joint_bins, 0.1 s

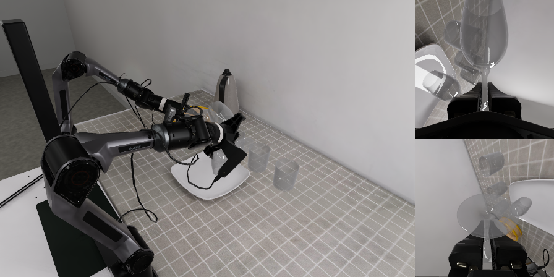R joints 1 67 -51 46 23 67, 364 -227 259, 82 30 -49, -57 30 -77, 8. L joints -23 101 -56 49 -32 32, 425 36 183, 67 -69 -29, 45 6 89, 8. Camera -98 -715 684, 50 67 -54, 80 -60 1

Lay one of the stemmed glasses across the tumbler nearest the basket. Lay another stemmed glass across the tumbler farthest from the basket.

123 132 125 132 133 136 5 129 131 123 136 128 131 5
